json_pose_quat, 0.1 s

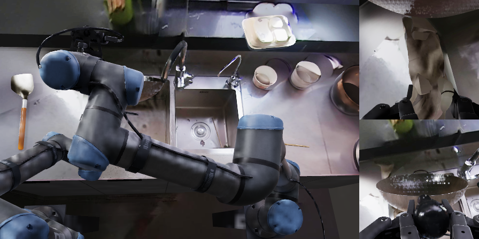R 447 159 677, 55 -9 -83, -16 -99 0, 36. L 422 255 319, 54 33 -77, -14 -87 -47, 41. Camera 0 0 1396, 36 -9 -93, -4 -100 8
{"right": {"position": [0.447, 0.159, 0.677], "rotation": [0.023, 0.953, -0.076, 0.291], "gripper": 0.036}, "left": {"position": [0.422, 0.255, 0.319], "rotation": [0.213, -0.932, 0.134, -0.262], "gripper": 0.041}}

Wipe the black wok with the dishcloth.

{"right": {"gripper": 0.000}, "left": {"position": [0.416, 0.242, 0.320], "rotation": [0.188, -0.940, 0.124, -0.258], "gripper": 0.002}}
